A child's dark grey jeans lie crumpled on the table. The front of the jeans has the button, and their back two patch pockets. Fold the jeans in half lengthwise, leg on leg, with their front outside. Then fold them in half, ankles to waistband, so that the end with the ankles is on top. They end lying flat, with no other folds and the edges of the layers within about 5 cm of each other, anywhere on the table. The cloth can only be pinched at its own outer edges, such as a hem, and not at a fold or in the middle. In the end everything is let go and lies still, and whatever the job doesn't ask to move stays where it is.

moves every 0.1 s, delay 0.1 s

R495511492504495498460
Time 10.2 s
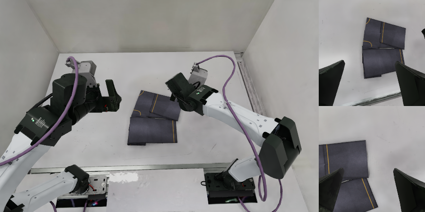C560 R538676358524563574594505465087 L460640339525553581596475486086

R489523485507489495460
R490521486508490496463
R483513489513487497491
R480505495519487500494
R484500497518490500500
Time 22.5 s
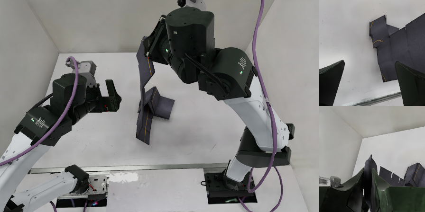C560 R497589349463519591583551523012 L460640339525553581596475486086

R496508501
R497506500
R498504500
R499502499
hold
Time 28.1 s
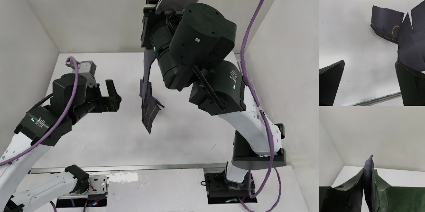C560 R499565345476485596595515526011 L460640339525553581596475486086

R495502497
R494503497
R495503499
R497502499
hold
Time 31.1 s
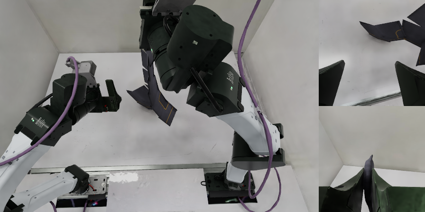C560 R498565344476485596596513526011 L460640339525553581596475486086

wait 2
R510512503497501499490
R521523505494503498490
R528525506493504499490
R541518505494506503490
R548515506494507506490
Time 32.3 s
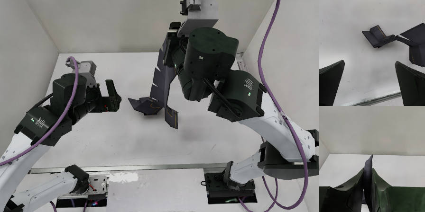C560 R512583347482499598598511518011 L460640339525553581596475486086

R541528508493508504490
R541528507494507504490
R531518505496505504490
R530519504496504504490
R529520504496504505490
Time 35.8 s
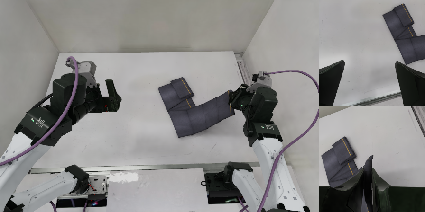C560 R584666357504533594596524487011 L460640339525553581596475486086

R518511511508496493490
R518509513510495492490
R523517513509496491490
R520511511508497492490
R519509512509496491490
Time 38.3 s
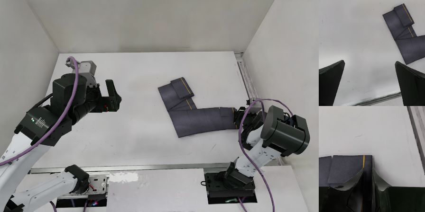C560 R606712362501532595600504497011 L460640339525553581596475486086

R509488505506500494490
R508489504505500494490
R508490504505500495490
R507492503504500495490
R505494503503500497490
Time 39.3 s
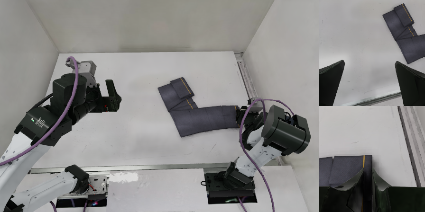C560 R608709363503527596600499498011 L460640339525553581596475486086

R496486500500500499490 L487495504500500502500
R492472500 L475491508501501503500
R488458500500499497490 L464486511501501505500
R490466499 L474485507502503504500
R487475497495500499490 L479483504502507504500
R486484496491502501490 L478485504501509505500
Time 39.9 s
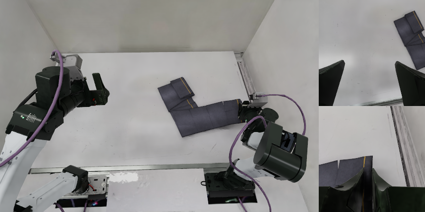C560 R606694364501519598600493500011 L449637343519553582597478491086

R483478495491502500490 L470483507500508506500
R488478497494502499490 L478485505501507505500
R487480496493502499490 L482486503501510505500
R484485494491502500490 L481486503501510505500
R477479494492502499490 L472482506501509505500
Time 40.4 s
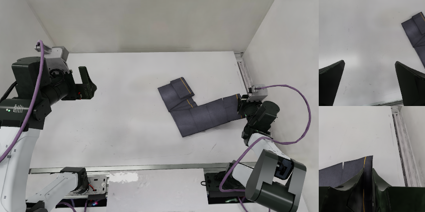C560 R601683365501520598600491501011 L438633346518554582598483490086

R483479495495502498490 L479485505502507504500
R484478495495503497490 L482486504501509504500
R484481494494503498490 L482486504501510504500
R476475494494502497490 L473481507502509505500
R483477495496503497490 L479486505502507504500
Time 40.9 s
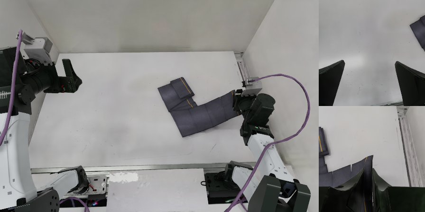C560 R592675364499524597599488504011 L426629350517555582598487488086

R482477494497504497490 L482488504501508504500
R481481494496504497490 L482486504501509504500
R473477494496503496490 L473481507502508505500
R481478495497504497490 L478486505502506504500
R483477494498505497490 L481489504501507503500
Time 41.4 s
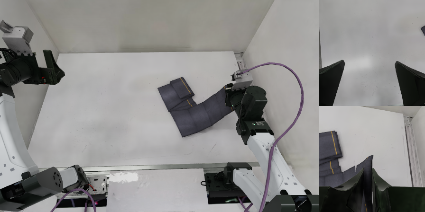C560 R578664364495525597598483510011 L411623355514554583599494487086

R481480493498506497490 L482487504501508503500
R473477493498505497490 L474481507502508504500
R478480495499504498490 L479486505502506503500
R482482497498506498490 L494495501501507501500
R481485496498507497490 L507499496500507499500
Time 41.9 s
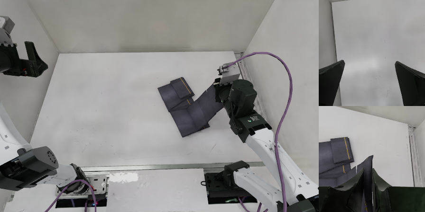C560 R566655364493524597597478512011 L399618359513554583599499485086

R472482496498505497490 L510496495501506499500
R478484495499504498490 L509495496501505499500
R481486496499506498490 L507495496501504499500
R479488497499507497490 L507495497501504499500
R468487497499505497490 L506495498501503499500
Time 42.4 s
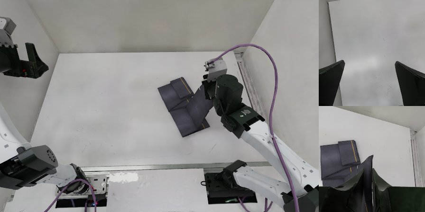C560 R555650364493526596596474513011 L400619358516554582598499482086

R475490497500504498490 L504498498
R479491496500506498490 L501500499
R478490497501506498490
R466487497501505498490
R474490497501504498490
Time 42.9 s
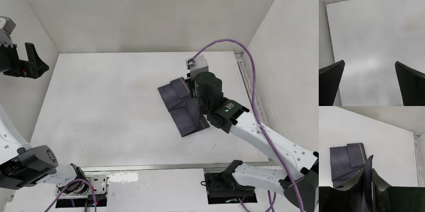C560 R540647364493526596594469516011 L402617358518553583598498479086

R476491497501505498490
R476492497501505498490
R466489497501504498490
R474492496501503498490
R476495497500504497490
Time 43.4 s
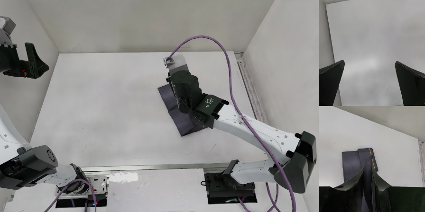C560 R526645364491525596593466517011 L402617358518553583598498479086

R475497497501504497490
R465495498501503497490
R473498496501503497490
R473498496501503497490
R474496497502503497490
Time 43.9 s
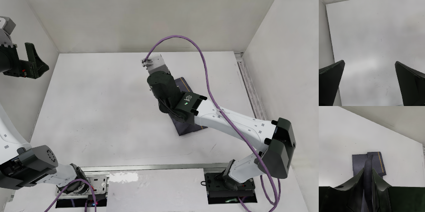C560 R511646365490526596590462520011 L402617358518553583598498479086

R465494497502503497490
R473497496501502497490
R473500496501502496490
R473501496501502495490
R465499497502502495490
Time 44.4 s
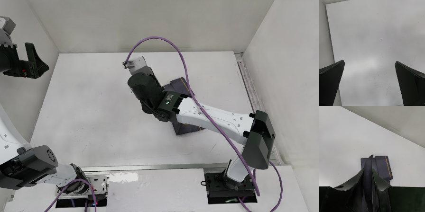C560 R497647365489525596589459521011 L402617358518553583598498479086

R473500495501502495490
R475505494501501493490
R476505494502502492490
R468504496503501492490
R475504494502501492490
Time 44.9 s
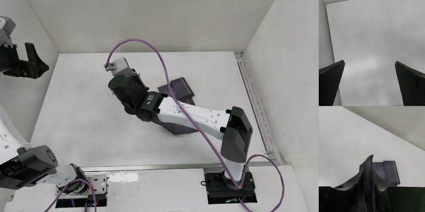C560 R483649366487524596587456522011 L402617358518553583598498479086

R475508493502501491490
R475507494502501491490
R468506495503501491490
R477506494502501492490
R481515492502501489490
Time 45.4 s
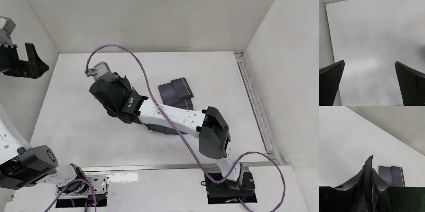C560 R469653366486523596584452524011 L402618358519554582598498479086

R484521492503501488490
R481521494504501489490
R481529492504501489490
R482532491505500489490
R484531492506500490490
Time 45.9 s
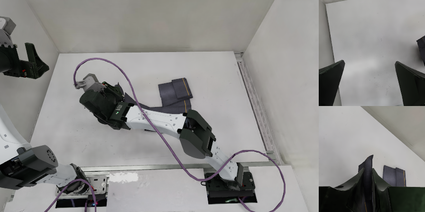C560 R459666365485524596575440527011 L402618358518554582598498479086

R489517494506501494490
R491520494506502494490
R491525493505502493490
R490531492505502492490
R489539491505501490490
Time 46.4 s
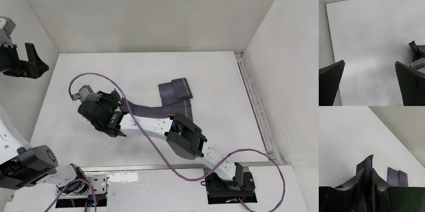C560 R454678365485521596569432526011 L401618358518554582598498479086

R489539490505501491490
R491525492505501494490
R492520492505502495490
R493514493505502497490
R493513494506503498490
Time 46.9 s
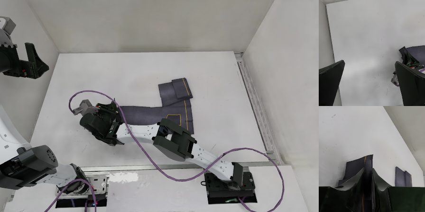C560 R450695364484521596559424526011 L401618358518554582598499479086

R496508493504503498490
R496512492503502497490
R497513491502502496490
R496510492503502497490
R496508492503502498490
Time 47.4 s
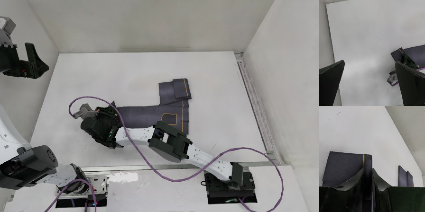C560 R449700364485519597557422524011 L401618358518554582598499479086

R496505491502501498490
R497503491
R496501492502502499490
R495502492503502500490
R496502492502502500490
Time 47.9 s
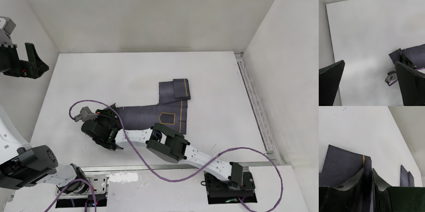C560 R448704364486518597555420523011 L401618358518554582598499479086

R498501491
R499497492
R499494492
R499494492
R499495492
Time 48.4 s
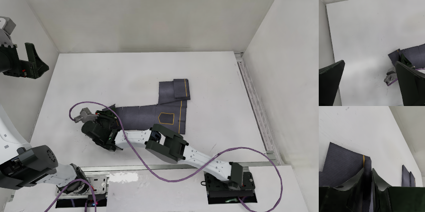C560 R447706363486518597554419523011 L401618358518554582598499479086

R499495493
R500498495
R502501498
R503503501
R503503502
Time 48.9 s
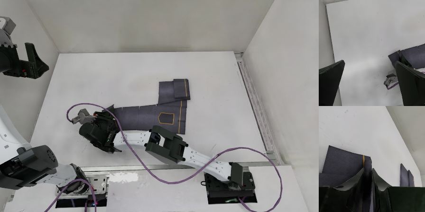C560 R446704361487516598555419521011 L401618358518554582598499479086

R502503502
R501502502
R501502502
R501501501
hold
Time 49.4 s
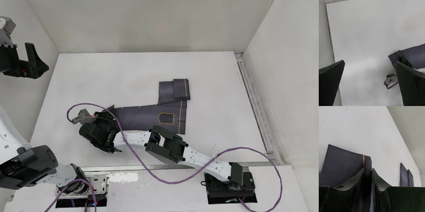C560 R447705361487516598555419521011 L401618358518554582598499479086

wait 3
R493493498500497501490
R485484494499494502490
R476478490499491502490
R468473487499487503490
R461475482499484503490
R458482478499482500490
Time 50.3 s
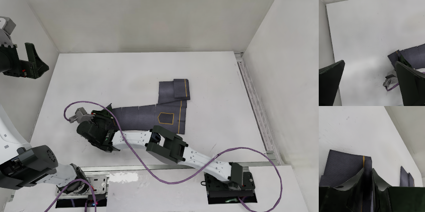C560 R443701361483516597557421523011 L401618358518554582598499479086

R458491477500481499490
R462500478500482498490
R469510481500484496490
R473512485500487497490
R476513487500488497490
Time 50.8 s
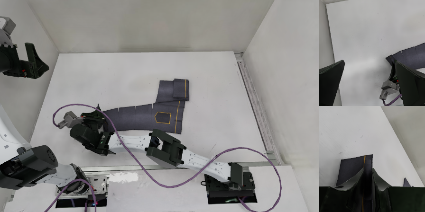C560 R432696356469516594555422531011 L401618358518554582598499479086

R478512486500489498490
R480510485500489498490
R479505485500490499490
R479502485500490500490
R478499485500490501490
